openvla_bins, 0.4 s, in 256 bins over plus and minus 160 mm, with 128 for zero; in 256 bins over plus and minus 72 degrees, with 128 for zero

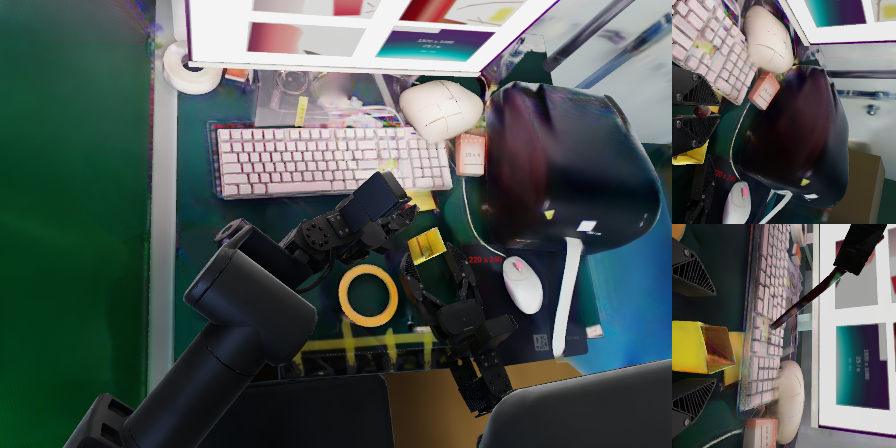R 163 46 929, -32 -86 40, 93 -21 31, 74. L 104 -25 799, 63 -25 74, 55 82 -18, 10. Camera 872, 24 -27 -93

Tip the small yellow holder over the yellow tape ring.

128 127 128 128 128 128 63 128 128 128 128 128 128 0
